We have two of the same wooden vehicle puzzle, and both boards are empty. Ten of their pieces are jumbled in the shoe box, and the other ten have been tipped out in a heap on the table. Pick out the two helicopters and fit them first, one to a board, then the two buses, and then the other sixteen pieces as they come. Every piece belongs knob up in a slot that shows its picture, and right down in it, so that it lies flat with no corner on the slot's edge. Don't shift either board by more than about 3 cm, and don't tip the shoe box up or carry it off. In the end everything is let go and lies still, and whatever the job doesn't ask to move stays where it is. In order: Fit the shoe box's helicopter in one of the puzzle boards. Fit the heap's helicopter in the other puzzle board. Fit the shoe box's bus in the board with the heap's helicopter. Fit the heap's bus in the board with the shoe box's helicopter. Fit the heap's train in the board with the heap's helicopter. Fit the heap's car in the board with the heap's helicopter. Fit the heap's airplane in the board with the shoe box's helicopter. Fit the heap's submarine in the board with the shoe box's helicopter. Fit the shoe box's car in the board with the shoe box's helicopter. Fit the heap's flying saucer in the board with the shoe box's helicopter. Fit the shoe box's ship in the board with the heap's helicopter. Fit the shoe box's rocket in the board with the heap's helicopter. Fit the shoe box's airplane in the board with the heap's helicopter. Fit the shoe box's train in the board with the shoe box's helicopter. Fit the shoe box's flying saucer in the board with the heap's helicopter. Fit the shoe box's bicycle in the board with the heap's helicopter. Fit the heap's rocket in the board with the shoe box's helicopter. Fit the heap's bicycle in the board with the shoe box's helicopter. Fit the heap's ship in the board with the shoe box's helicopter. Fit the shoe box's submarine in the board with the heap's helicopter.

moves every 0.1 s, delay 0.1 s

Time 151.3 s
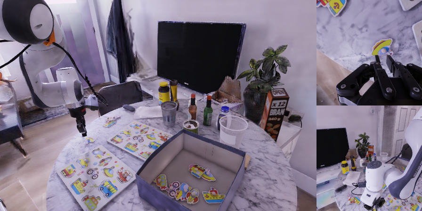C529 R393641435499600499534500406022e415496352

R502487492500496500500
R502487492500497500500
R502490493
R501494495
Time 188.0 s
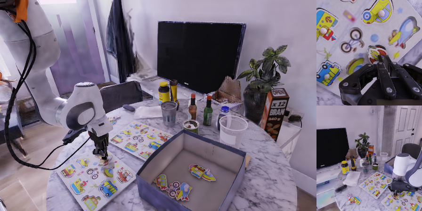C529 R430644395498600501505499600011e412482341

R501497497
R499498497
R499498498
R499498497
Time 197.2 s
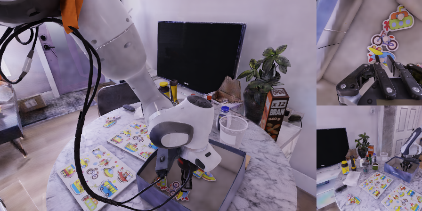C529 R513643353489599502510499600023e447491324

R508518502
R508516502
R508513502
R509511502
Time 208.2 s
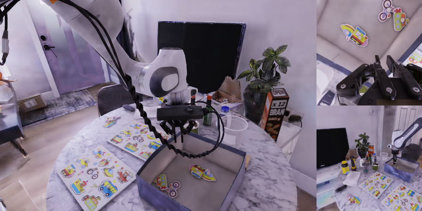C529 R515619385506600494401506508023e439484326

R540552485501493503500
R526542494502494502500
R514522504503495501500
R508506509503496501500
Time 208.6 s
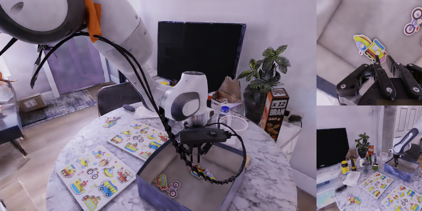C529 R527637377503600491400504502023e450497328

R505494510503497500500
R504489509504498500500
R502489507503499500500
R501490507503499501500
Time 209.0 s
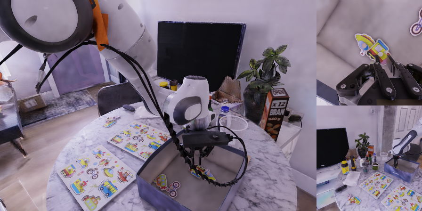C529 R528639377504600492400504500023e452500329

R499491506503500501500
R498493504
R497494501
R497496499
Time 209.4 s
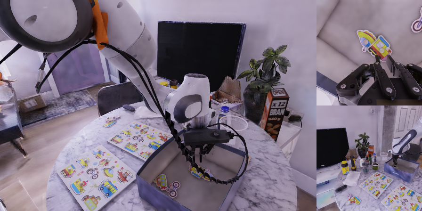C529 R529638379504600494400504499023e452500329

R497498497
R496500497
R495500497
R496500498
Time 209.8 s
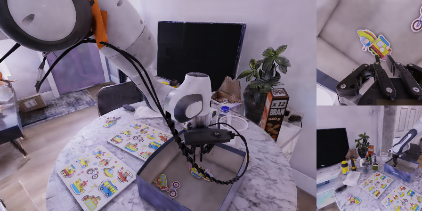C529 R529637379504600495400503499023e452499328

R497500499
hold
hold
hold
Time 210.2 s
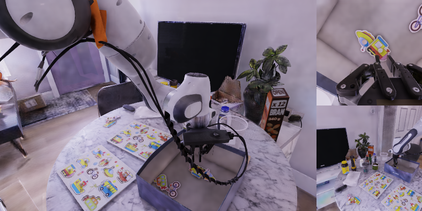C529 R528637379503600495400503499023e452499328

hold
R503510497500500499500
R506520494500500498500
R507524495
R508525496
R508522498
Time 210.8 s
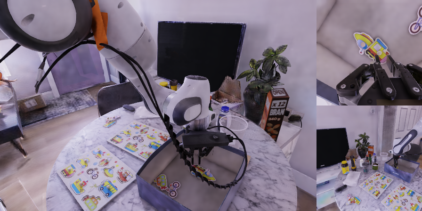C529 R528640377502600494400502500023e452499328

R508518499
R508516500500499497500
R508516499500499497500
R508516499500499497500
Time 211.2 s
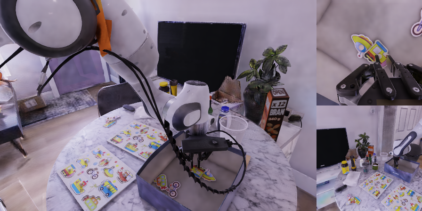C529 R527643377502600494400502500023e453501328

R507516498500499497500
R507514498500499497500
R507512498500499497500
R508509499500499497500
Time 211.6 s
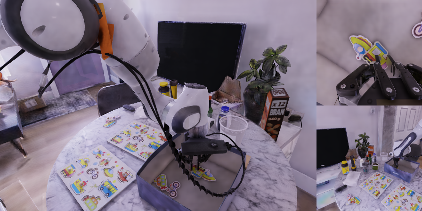C529 R527645376502600494400502500023e454502328

R508509499500499497500
R508508499500499497500
R508508499500499497500
R506507499
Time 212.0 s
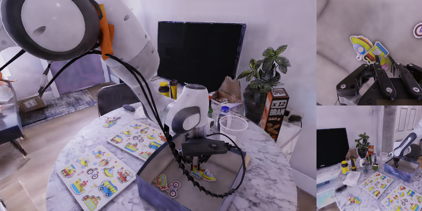C529 R527646376503600495400503500023e454503329

R505505500
R504502501
R503499502
R502499502499500499477
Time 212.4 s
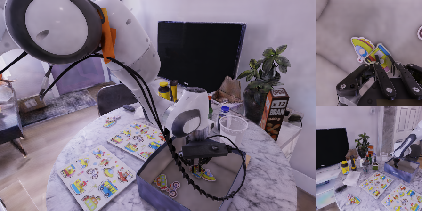C529 R528648376504600495400504500023e454504329

R502499502500500500477
R502500502500500500480
R501500501500501500489
R500484500500501500489
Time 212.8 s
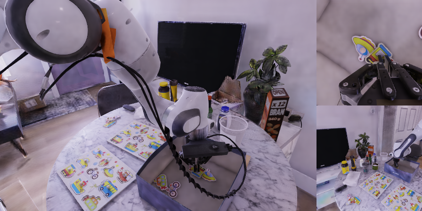C529 R528647376505600495400505499011e454504329

R499468500500501500489
R495436500500504500490
R490408498499506501490
R473396497500517502490
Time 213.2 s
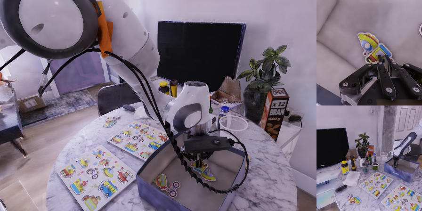C529 R531640378507600496400507499011e452500328

R457395496501527502490
R437423505502541502490
R422451513503550502490
R413481525504557503490
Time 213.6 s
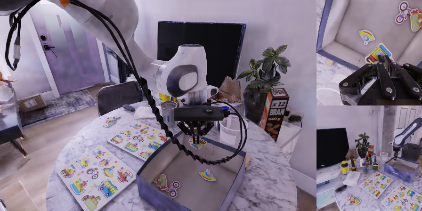C529 R526613381508600496404509525011e441485324

R410499532504560503490
R412508536504562502490
R416510539504562501490
R419510540504563500490
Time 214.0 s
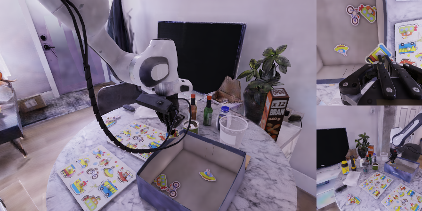C529 R502612394505600495433507574011e429479327

R421509541505563500490
R423510541505563500490
R424512542505563501490
R424519542504563501490
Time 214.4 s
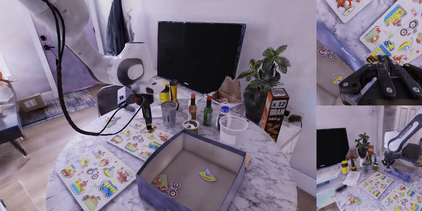C529 R478615409504600497489504599011e420479334

R425525543503564501490
R427538543503564501490
R429549544502563502490
R436557537502562502490
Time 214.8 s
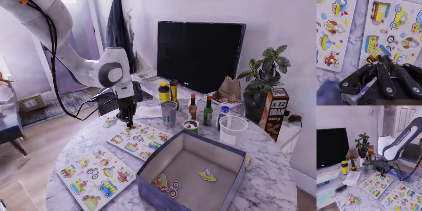C529 R455622422502600498549500587011e410483342

R443562532502562501490
R461553521501555501490
R475543514501549501490
R489526508501538501490
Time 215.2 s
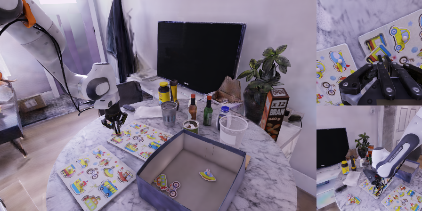C529 R437638431501600499588499547011e401493352

R498512504501529502490
R500504502501519502490
R499500501501512502490
R497499500501508502490
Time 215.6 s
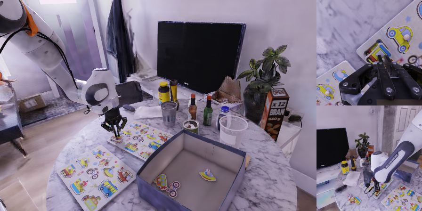C529 R436643433502600500597498524011e398498356

R494500499500506502490
R494501498500505503490
R494501498500504503490
R495501497500503502490
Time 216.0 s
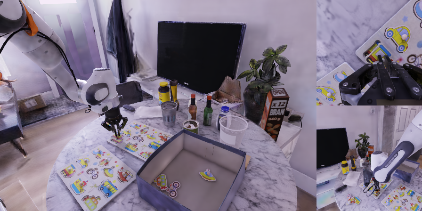C529 R436643433502600500598498520011e398498356

R496501497
R496500497
R497500497
R498500497
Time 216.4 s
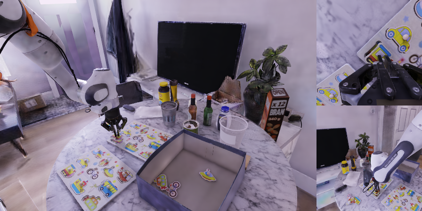C529 R436643433501600501598499518011e398498356

R499500497
R499499497
R499499498
R499498499
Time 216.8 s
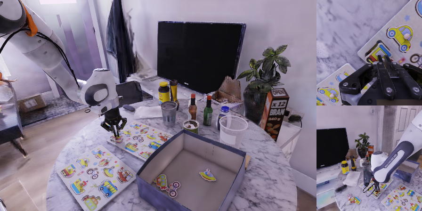C529 R435643433500600500598500518011e398498356

R500498499
hold
hold
hold
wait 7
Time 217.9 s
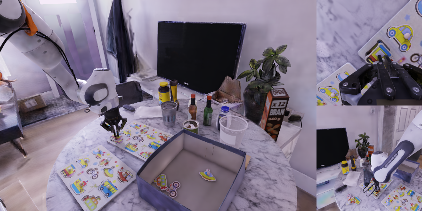C529 R435643432500600500598500518011e398498356

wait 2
R501504502
R501507503501500500490
R501510504
R501513504
R501514505
R501514505
R501513506
R501512508
